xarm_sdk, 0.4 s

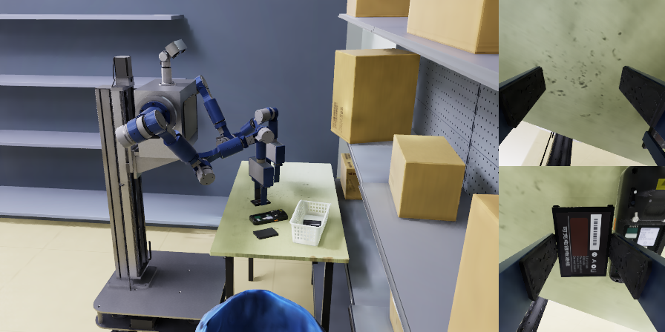R 384 -12 58, 0 0 -100, 50 -87 0, 52. L 422 189 87, 0 0 -100, 50 -87 0, 79. Camera 519 -1776 857, -10 93 -34, 99 10 0
right.set_servo_cartesian([383.6, -12.4, 58.0, -179.9, -0.2, 29.9])
right.set_gripper_position(514)
left.set_servo_cartesian([421.6, 189.2, 86.6, 180.0, -0.1, 30.1])
left.set_gripper_position(784)

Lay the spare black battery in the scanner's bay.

right.set_servo_cartesian([398.6, -72.5, 59.5, -180.5, 0.4, 29.1])
right.set_gripper_position(405)
left.set_servo_cartesian([419.8, 184.5, 86.4, 179.4, 0.1, 29.6])
left.set_gripper_position(789)
